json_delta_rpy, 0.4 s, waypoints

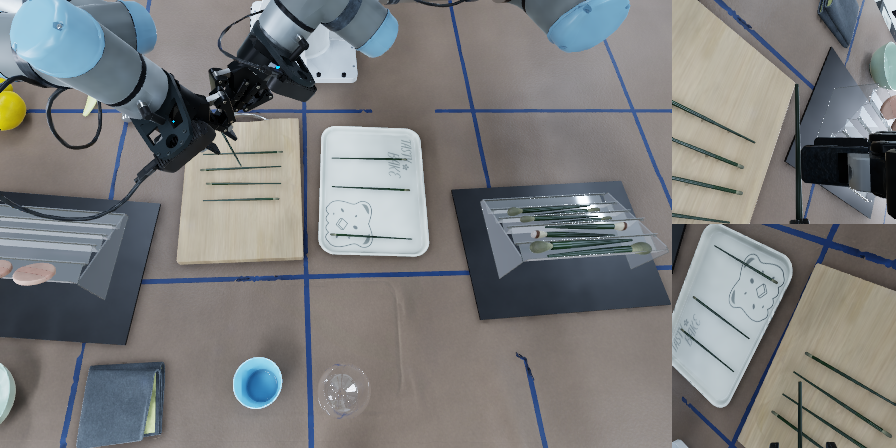R 417 -144 194, -20 39 -90, 41 -80 -43, 35. L 362 -152 185, 32 -62 -72, 32 -64 70, 3. Camera 847 -13 808, -40 8 -91, 6 100 6

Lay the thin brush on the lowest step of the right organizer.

{"right": {"position": {"x": -2.4, "y": 3.1, "z": 0.0}, "rotation": {"roll": -0.1, "pitch": -0.1, "yaw": 0.4}}, "left": {"position": {"x": 0.2, "y": 0.0, "z": 0.2}, "grip": 0.00}}
